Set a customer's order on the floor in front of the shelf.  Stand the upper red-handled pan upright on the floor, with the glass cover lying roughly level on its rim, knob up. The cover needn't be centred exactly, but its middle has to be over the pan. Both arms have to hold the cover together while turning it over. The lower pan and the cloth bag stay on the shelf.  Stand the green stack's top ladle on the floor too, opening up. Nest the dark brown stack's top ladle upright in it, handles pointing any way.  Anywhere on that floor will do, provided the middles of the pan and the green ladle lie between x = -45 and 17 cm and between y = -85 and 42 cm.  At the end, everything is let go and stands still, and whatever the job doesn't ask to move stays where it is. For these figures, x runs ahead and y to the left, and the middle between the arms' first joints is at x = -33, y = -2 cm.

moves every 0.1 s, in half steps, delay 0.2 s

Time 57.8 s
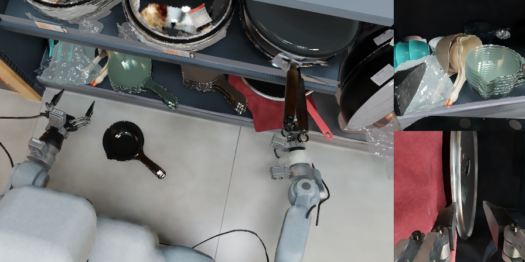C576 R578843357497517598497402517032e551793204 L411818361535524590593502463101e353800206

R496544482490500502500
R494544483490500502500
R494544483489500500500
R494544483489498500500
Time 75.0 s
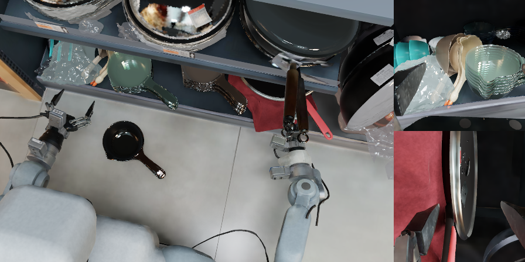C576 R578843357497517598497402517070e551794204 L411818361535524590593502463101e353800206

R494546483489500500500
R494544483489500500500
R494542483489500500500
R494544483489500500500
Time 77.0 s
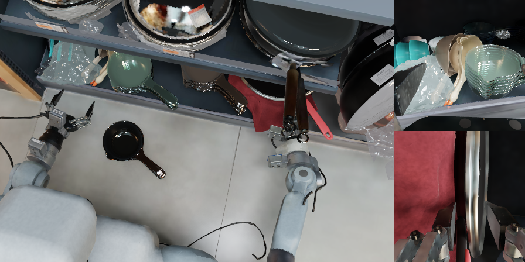C576 R577849367497522598496402522017e549798214 L411818361535524590593502463101e353800206

R495522487494498500490
R498514488498498501489
R501506491500500500489
R504510492
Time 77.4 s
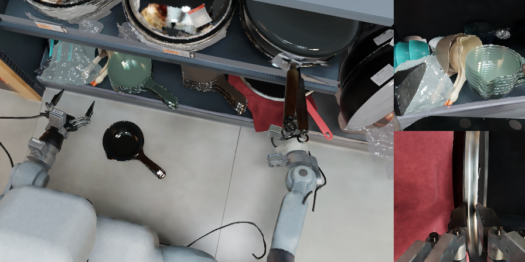C576 R576848366496521598497402521011e549798214 L411818361535524590593502463101e353800206

R502514493
R502516493
R500516494
R500516494
R502516493
R500516494
R500516494
R500516494
R500516494
R500516494
R500516494
R500514494
R500514494
R500512494
R498512494
R499512496
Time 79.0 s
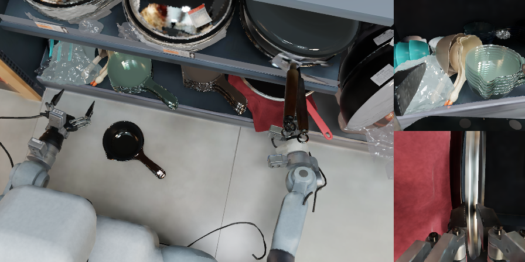C576 R577849366497521598497402521011e549798214 L411818361535524590593502463101e353800206

R499512496
R499512496
R499512496
R499512496
R499510496
R497508497
R497506497
R497506497
R497506499
R497506499
R497506499
R497506499
R497506499
R497504499
R497504499
R497504499
R497504499
R497504499
R497504499
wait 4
R499500485497498499490
R498496473496498500490
R502492461494500500490
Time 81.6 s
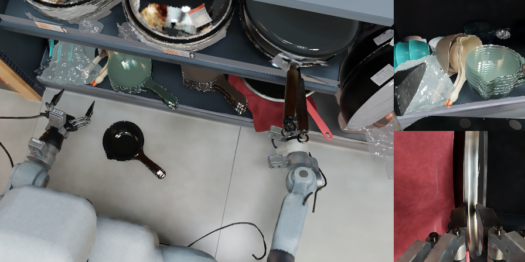C576 R577849365496522598496402522011e550797212 L411818361535524590593502463101e353800206

R507490455491502499490
R509488454491502499490
R507484455493500498490
R508486463
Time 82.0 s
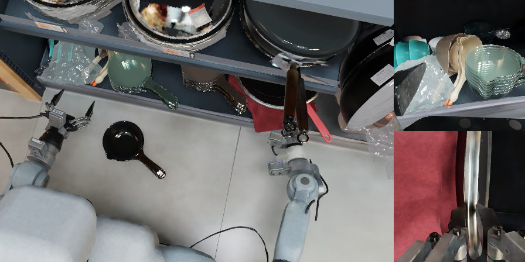C576 R576848357496527596497404527011e551793205 L411818361535524590593502463101e353800206

R509488473497502497490
R508492488497502499529
R506492498499500498529
R506492500502500499524
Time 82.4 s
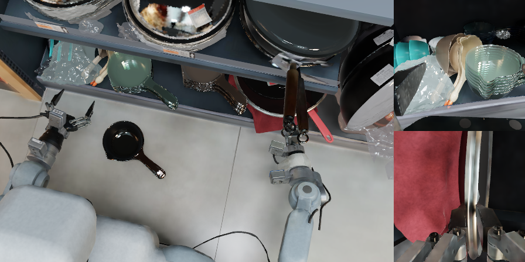C576 R576847351496531595496405531023e553789200 L411818361535524590593502463101e353800206

R507490502502502499508
R510490503
R508488504
R508486504
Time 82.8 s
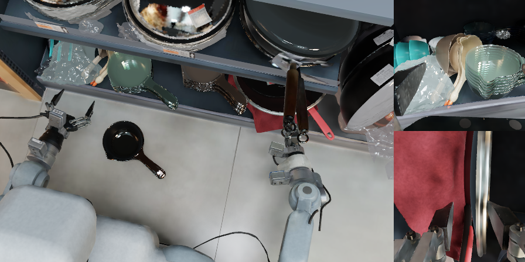C576 R576848351496531595496405531038e553789200 L411818361535524590593502463101e353800206

R508486505
R510486505
R510486505
R510486505
R510486505
R510486505
R508488504
R503492503
R501494504
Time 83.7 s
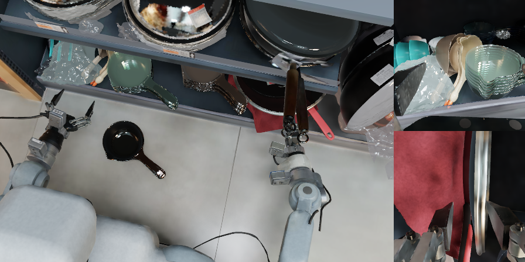C576 R577847351496531595496405530038e553789199 L411818361535524590593502463101e353800206

R501496502
R501496502
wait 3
R498498518503500501500
R495500534504500500500
R491504544507498502500
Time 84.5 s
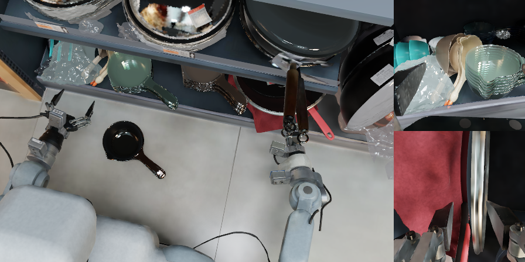C576 R577846352497530595496404529038e553790201 L411818361535524590593502463101e353800206

R491508546507498502500
R496508540505500502500
R495508532505500502500
R495506517503500501461
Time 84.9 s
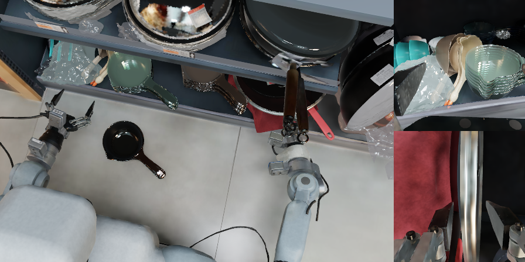C576 R576846361496525597497403525038e551794207 L411818361535524590593502463101e353800206

R498508505498500501461
R500502500500500500472
R501488504504500500487
R502484506504500500487
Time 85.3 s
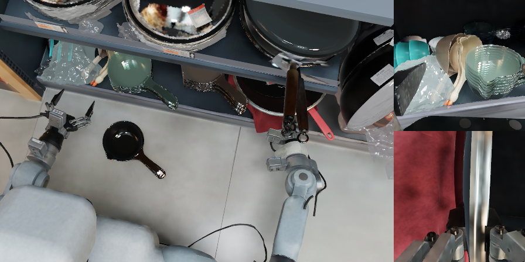C576 R575849362496526597497403526014e550796210 L411818361535524590593502463101e353800206

R502484506504500500487
R502484506
R502484506
R502484506
R502484506
R502486506
R502486506
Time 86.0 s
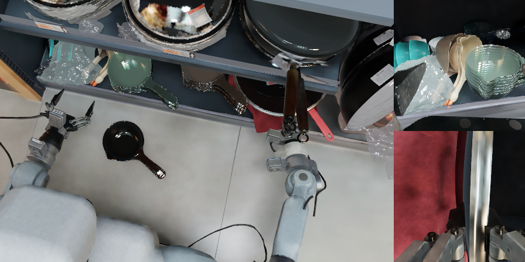C576 R575849362495525597497403525014e550796210 L411818361535524590593502463101e353800206

R502488506
R502488506
R502488506
R502488506
R502488506
R501490504
R501492502
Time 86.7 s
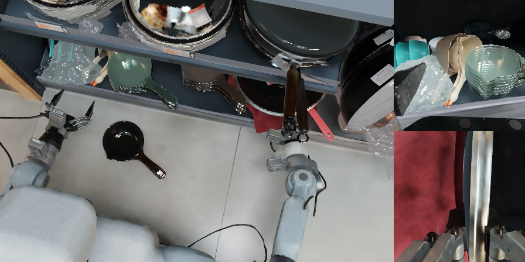C576 R575848363495525597497403525014e550796210 L411818361535524590593502463101e353800206

R501494502
R501494502
R501494502
R501494502
R501494502
R501494502
R501496502
hold
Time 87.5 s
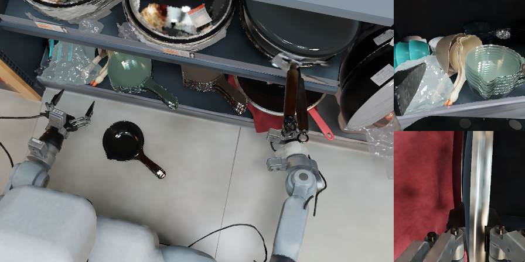C576 R575848363496524597497403524014e550796210 L411818361535524590593502463101e353800206

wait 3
R500486500501500502490
R500476500504500505490
R500462500506500504490
R499458498505500502490
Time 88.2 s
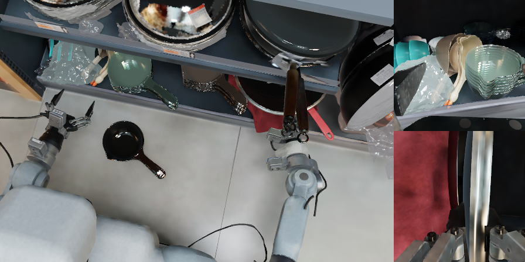C576 R575844363495522597500402522014e551795209 L411818361535524590593502463101e353800206

R499444498504500500490
R499434498504500500490
R490440497
R480452497
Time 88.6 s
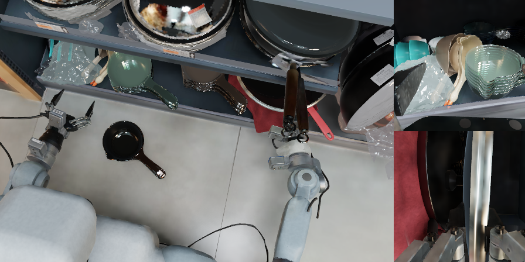C576 R575832363495518598501402518014e552793206 L411818361535524590593502463101e353800206

R475474496
R480484497
R493494498
hold
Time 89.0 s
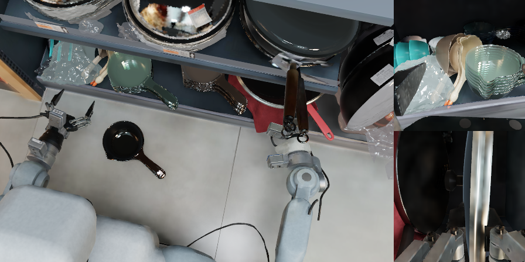C576 R571827363495518598501402518014e553791204 L411818361535524590593502463101e353800206

R501504497
R501504497
R501504497
R503504497
R503506497
R502504499
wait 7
R495502487 L500500496507504506500
R490500472499498498490 L504500492516510513500
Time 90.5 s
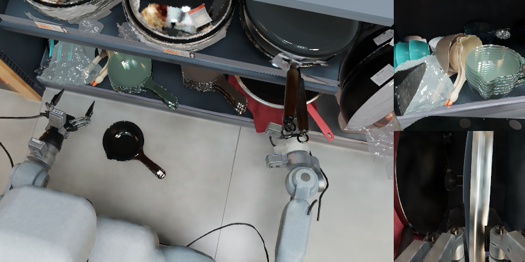C576 R571827363495518598501402518014e553790202 L411818361535524590593502463101e351800206

R475498445497496497490 L506506483526516524500
R467492427497494497490 L508510476533522532500
R458488409497492499490 L509516471534524534495e444468510
R456486399499490498490 L507514472534524534495
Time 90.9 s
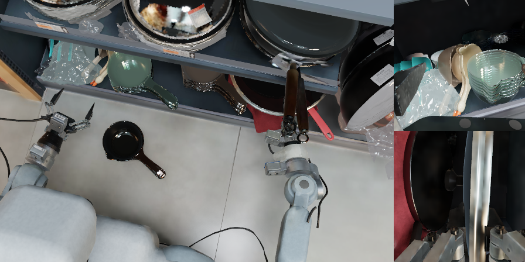C576 R568827353494521598499402521014e552785194 L413815358542512590586524456101e346796207

R455482384499488498490 L507514474535524536494
R453480374500488500490 L505512475535522536500
R454480370500488500490 L502510478537522535500
R454480370500488500490 L502508478537522535500
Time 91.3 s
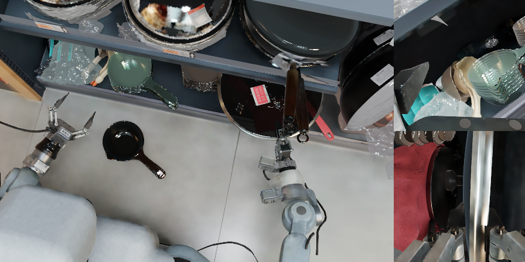C576 R560824331487521597496402521014e548773177 L416816352556501583568557454095e337792210

R449474374498486501490 L501508480539520535500
R442468379499484503490e460406432 L504504482540520532500
R430458402501480502490e480400452 L506504483542520532493e470494535
R421456420499476503490 L506500483543518531493e462490542
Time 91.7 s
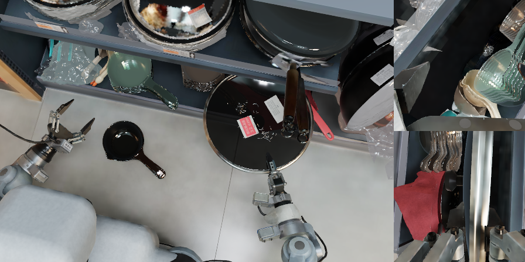C576 R549818304475521595493402520014e540757161 L418817345571493570540586468094e332790215

R422454450499476503490 L516500479543518529493
R429452475501478502490e518426502 L519500478544518526500
R438454495501480502490e539426518 L519496482548516525500e475498548
R439462501499482503490 L520496484549514522500e467494555
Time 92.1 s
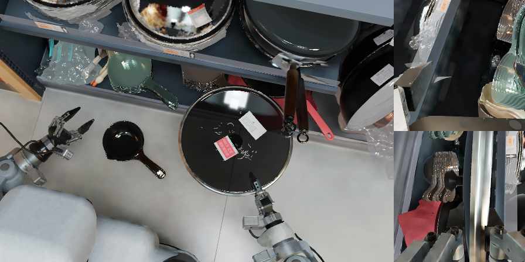C576 R535809295460521589490402519014e539744157 L422816340581488557518598496086e328790222

R428460507499478503490 L525496482550514520500
R413452513499474503490e538458528 L528496483551512517500
R397450521501470502490e551462541 L529492487554510514494
R390456526499470503490 L532490488553510510494
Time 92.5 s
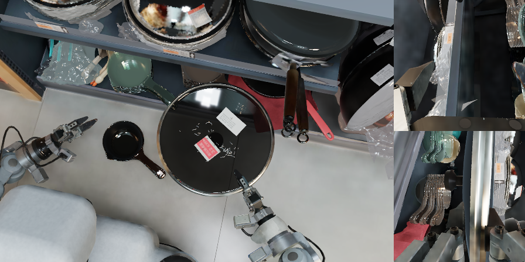C576 R523802297448522583487402518014e545737161 L427815336588482545506596528086e326792229

R388466533499472503490 L533488490554508508494
R388470537500474504490 L534488489555508505500
R398476536500476504490 L537486491555508503500e520532554
R410482533501480504490 L538486492556508501500e523532557
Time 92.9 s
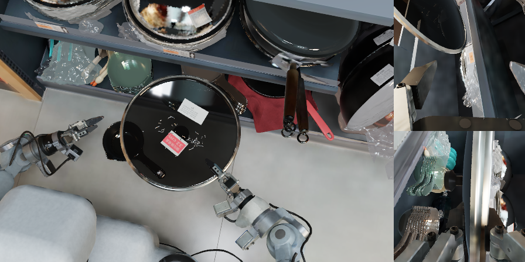C576 R499794306432521570484402514014e558734174 L434813332592471527503574568079e330798239

R427490527499484503490 L540486492556510501500
R439492520497488503490 L540488494555510499500
R457496512499490503490 L538484494555508499494
R472498506499494503490 L538486494556508501494e520516565
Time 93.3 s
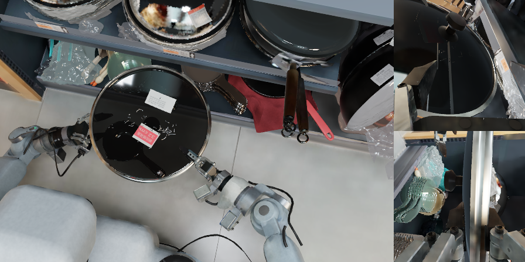C576 R485791312424521562483402512014e567735186 L442811329593464507509540591079e335804250

R487502500 L536486493551508500494e512506566
L533488492547508500500
R499504496 L524492495532506501500
R499504496 L515494499522504501500e496494536
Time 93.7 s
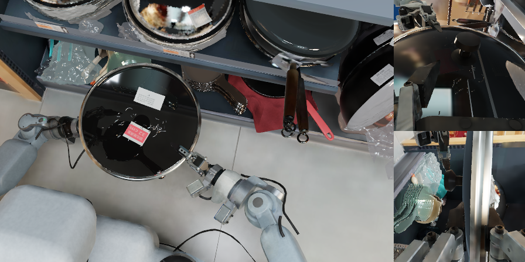C576 R483791312423520560483402511014e569735190 L449809328593465489514507599072e338806260

L506498500511502500500e489490523
hold
hold
hold
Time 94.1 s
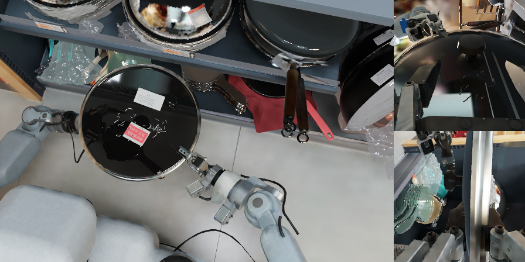C576 R483791312423520560484402512014e569735190 L450808328593466486515499599072e339806264

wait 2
L516496498
L532490494
L550482490501500502500
L560478488501500504500e499498515
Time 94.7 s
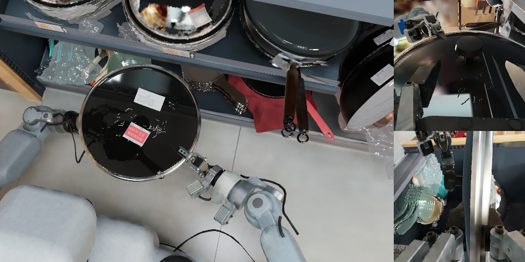C576 R483791312423520560484402512014e569735190 L453808328593466486515500599072e339806265

L557474487503500501492e501498519
L549478484503502501492
L538484488502502499490
L531486491502502499494
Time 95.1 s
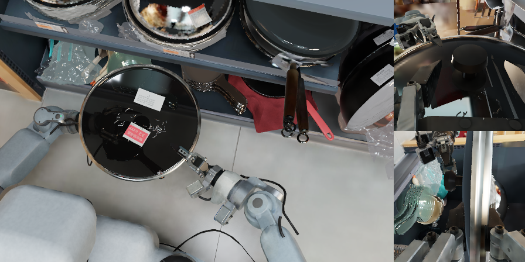C576 R483791312423520560484402512014e569735190 L463804327594468487514500599066e340807267

L516494496500502500460
L505496496500502500460
L501498497500500500460
L502500499500500500461
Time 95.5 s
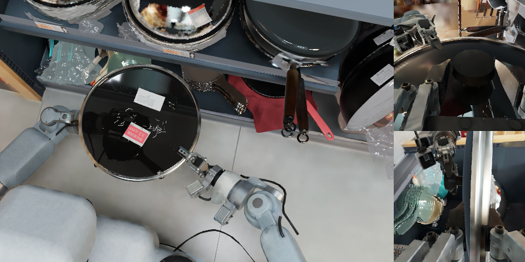C576 R483791312423520560484402512014e569735190 L467803326594468486515499599039e342808268

L500500500500500500461
L500500500500500500461
hold
hold
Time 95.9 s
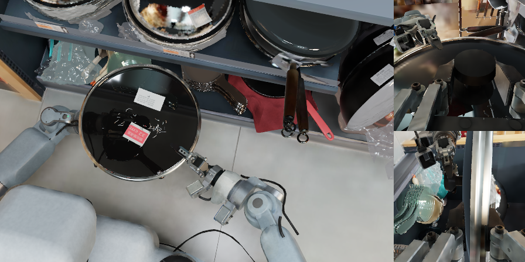C576 R483791312423520560484402512014e569735190 L467803326594468486515499599039e341807267

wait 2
R497500499494502502490 L499502496494502502490
R494502496488504507490 L495504493488502507490
R491502493478504510490 L488508485477504513490
R488504492470506516490 L486510480470506516490
R486504490462506518490 L482508475462506518490
R485504488459506522490 L481508471459506522490
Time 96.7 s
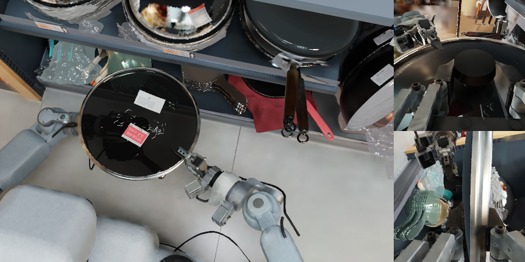C576 R481792311424524560493404528014e569735190 L465804323596474487517516597039e336804266

R488502490459502522490 L481504471457504522490
R488500492457500522490 L481500471457504522490
R491500493457498522490 L481496473458502524490
R493500494459496522490 L481496473460500525490
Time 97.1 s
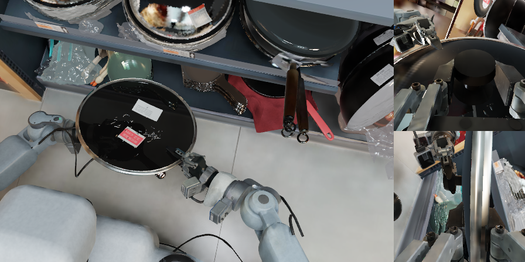C576 R479793309421529555510418557015e570734191 L461806318599486490515549586039e326795262

R494502496459496522490 L483492472460498525490
R496502495460494524490e515508535 L485492471460498525490
R499502496460494524490 L487488475460498525490
R500502500458494524490 L487486475460496525490e457428512
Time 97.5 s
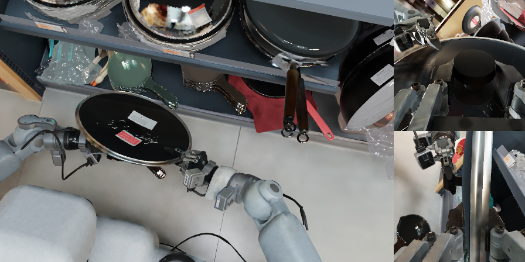C576 R477792308415530543522446581014e573734199 L457804312600504493501577563039e315782261

R500504500458492524490 L489484476460496525490e458420524
R502506499460492524490 L491484476461498527490
R504508499460492524490 L494480477463498527490
R504508500458492524490 L494476479462498525490e479424540
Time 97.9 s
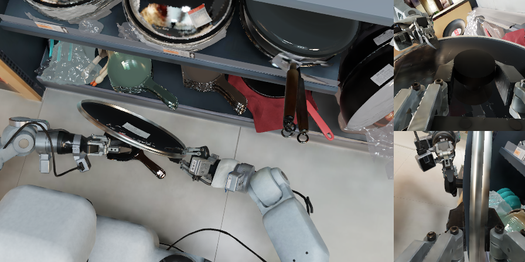C576 R476792307408524531526478594014e576734209 L454801309598520494483592536039e309768265

R504510500458492524490 L495476481462500525490e483428547
R506512500457494522490 L497474480460500525490
R506514500457494522490 L499472481462500525490
R506514500459494522490 L501470480462500523490
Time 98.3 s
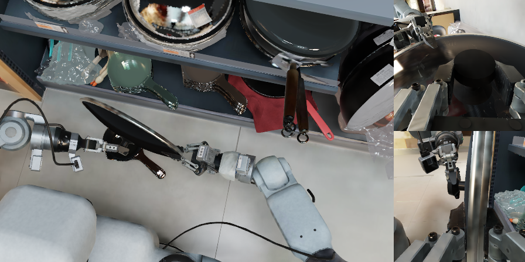C576 R476791308404515522523509597012e577734219 L453798307593534489467594509039e306759271

R506514498457494522490 L502468482461502521490
R506514498457494522490e501494561 L503468486460502519490
R504512499456494520490e500494562 L505466492460502519490
R503512497456494520490 L507466495458500518490
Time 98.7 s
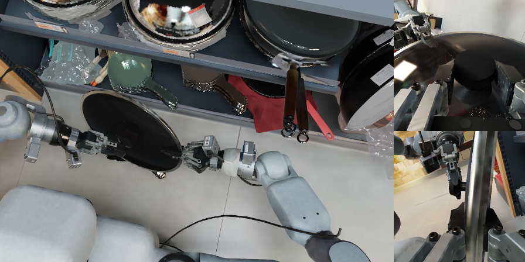C576 R475792308401501516515546588011e578735231 L452793306585547476448583477039e309761279

R502512495456494520490 L506466498457500516490
R500512494456494520490 L507468502457500516490
R500510494456494520490 L507468508456500514490
R499510492454494519490e494500543 L506470511456500514490
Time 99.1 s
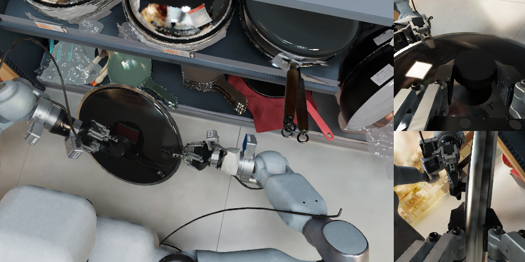C576 R475792309402490515503573569011e577735241 L452789306578549461437562453039e316767289

R497508491454494519490e494498541 L507472512454500513490
R497506491456494519490 L506472515454500513490
R494506489456494519490 L504476518454498513490e529496545
R491506488454494519490 L505478519454498513490e524488540
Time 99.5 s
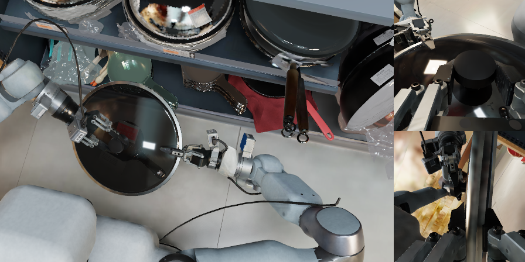C576 R475792310403483518493589545011e577736246 L452786308573544448432539438039e322770298

R492504490458494518490 L504484522457498512490
R494502489461494516490 L504486522460496508490
R493500488471494513490 L503488518470496507490
R493500488480496510490e495496517 L504490516480498503490e504480518
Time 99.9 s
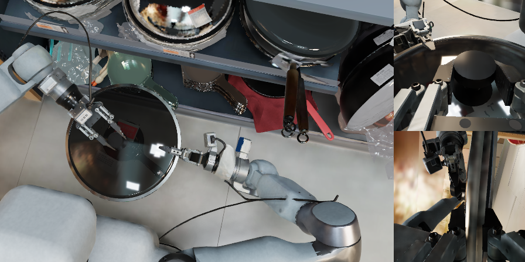C576 R474793311405478523481597515011e576737249 L452784311569533436430511429039e327770304

R495498487491496505490e497494514 L505492513492498501490e499476513
R498498488 L503492509
R498496488 L505492509
R498496488 L505492509
